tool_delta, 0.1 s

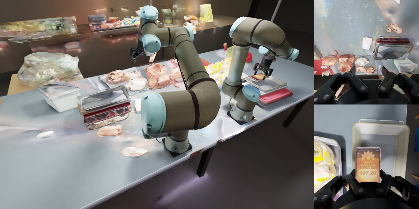R 874 647 1181, -1 100 0, 44 1 -90, 81. L -97 378 911, -22 87 44, -90 0 -44, 88. Camera 813, 0 63 78, 100 0 0

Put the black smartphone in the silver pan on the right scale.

R519535500500500504460
